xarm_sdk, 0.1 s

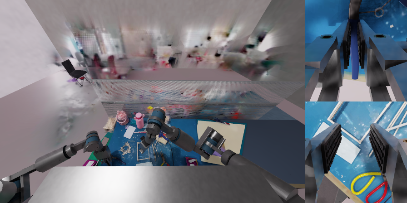R 289 52 204, 15 15 -98, 69 -72 -1, 33. L 236 345 23, -20 -5 -98, 24 -97 1, 7. Base. Camera 52 4 866, 75 -1 -66, -1 -100 0
right.set_servo_cartesian([288.9, 51.8, 204.4, -179.7, -11.9, 43.8])
right.set_gripper_position(301)
left.set_servo_cartesian([236.4, 344.6, 23.4, 179.7, 11.7, 13.7])
left.set_gripper_position(64)
base.move(0.0, 0.0, 0.0)

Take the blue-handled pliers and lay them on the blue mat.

right.set_servo_cartesian([289.1, 51.8, 204.5, -179.7, -11.9, 43.8])
right.set_gripper_position(307)
left.set_servo_cartesian([235.5, 345.3, 20.2, 179.7, 11.8, 13.8])
left.set_gripper_position(0)
base.move(0.0, -0.1, 0.0)
